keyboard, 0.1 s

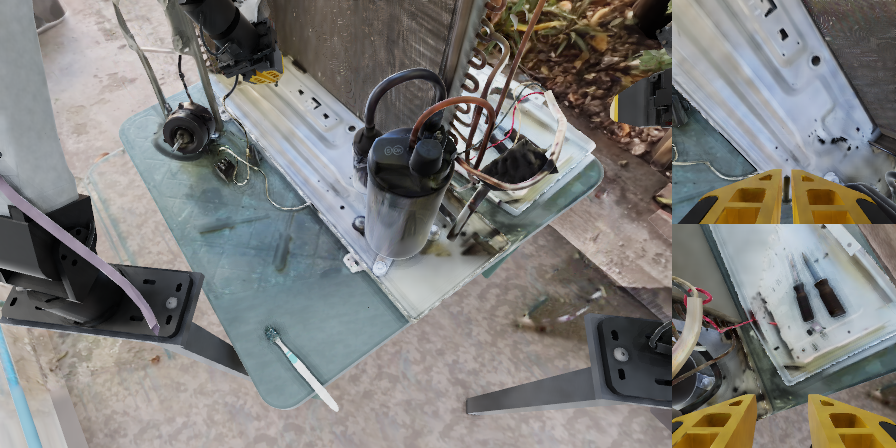R 377 457 394, -39 78 49, 92 32 22, 26. L -142 493 538, 33 93 19, 94 -34 3, 3. Camera 722, -6 89 45, 100 7 0

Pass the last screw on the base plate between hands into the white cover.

R> a14 r17 s7 e3 j3 L> d7 r12 s12 q1 l3 x2
